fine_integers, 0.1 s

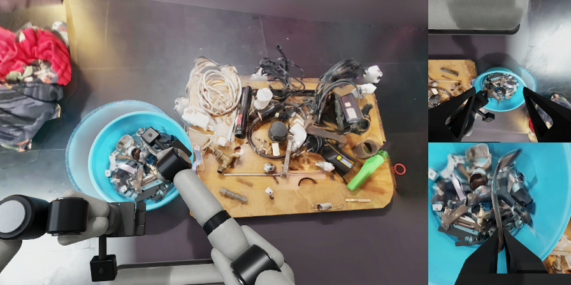R 500 98 47, 24 25 -94, 72 -70 0, 10. L 302 181 238, 0 -2 -100, -2 100 -2, 89. Camera 262 -2 891, 33 -5 -94, -4 -100 4
49984,9785,4732,-27299,-11494,-4824,972,30202,18073,23828,246,-31400,256,8928

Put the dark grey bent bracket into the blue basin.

50178,9950,4715,-27274,-11493,-4879,0,30112,18254,23726,258,-31394,275,8928
